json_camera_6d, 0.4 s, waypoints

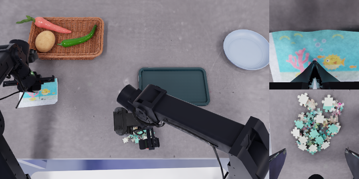R 38 129 805, 0 42 91, -11 -90 41, 87. L -368 6 905, -1 43 90, 99 -10 6, 0. Camera 848, 1 -41 -91
{"right": {"position": [0.038, 0.129, 0.805], "rotation": [-0.994, 0.098, -0.050, -0.110, -0.904, 0.414], "gripper": 0.087}, "left": {"position": [-0.368, 0.006, 0.905], "rotation": [-0.113, -0.896, 0.430, 0.994, -0.097, 0.060], "gripper": 0.000}}

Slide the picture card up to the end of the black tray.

{"right": {"position": [0.038, 0.130, 0.806], "rotation": [-0.994, 0.098, -0.050, -0.110, -0.904, 0.414], "gripper": 0.088}, "left": {"position": [-0.362, 0.009, 0.913], "rotation": [-0.117, -0.893, 0.434, 0.993, -0.104, 0.054], "gripper": 0.000}}
